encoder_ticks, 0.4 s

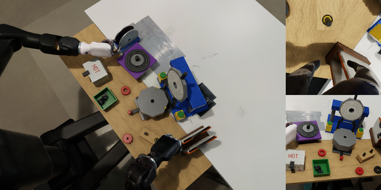R joints -46 -44 38 -18 -61 10 61, 491 -222 112, 26 -10 -96, 83 54 17, 44, tips -19 77 183, -19 137 191, -27 87 128, -44 92 126, -64 97 121. L joints -40 59 -58 1 110 9 3, 542 294 111, 91 33 -25, 32 -94 -8, 19, tips -2 106 163, -4 150 168, 13 111 115, 30 104 112, 46 110 111. Camera 399 -187 917, 13 24 -96, 85 -52 -1
1526,1546,2483,1848,1358,2162,2738,44,-19,77,183,-19,137,191,-27,87,128,-44,92,126,-64,97,121,1589,2721,1389,2061,3299,2148,2084,19,-2,106,163,-4,150,168,13,111,115,30,104,112,46,110,111

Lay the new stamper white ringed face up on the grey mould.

1526,1546,2483,1848,1358,2162,2738,50,-19,78,183,-19,136,191,-27,87,128,-44,92,126,-64,97,121,1613,2702,1388,2079,3317,2173,2071,24,-2,106,163,-4,149,168,13,111,115,30,104,112,46,110,111
